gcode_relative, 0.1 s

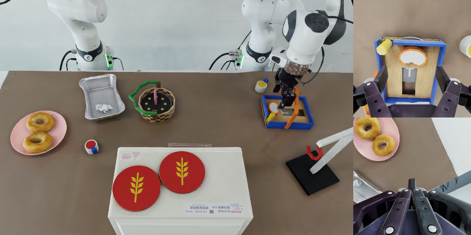R 342 -607 325, -1 0 -100, -49 -87 0, 0. L 384 389 91, 0 1 -100, -100 -1 0, 78. Camera 1059 -40 887, -59 4 -80, 2 100 3

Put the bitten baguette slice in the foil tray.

T2 G91 G1 X0.1 Y0.0 Z-9.2 A0.0 B0.0 C0.0 S77.5
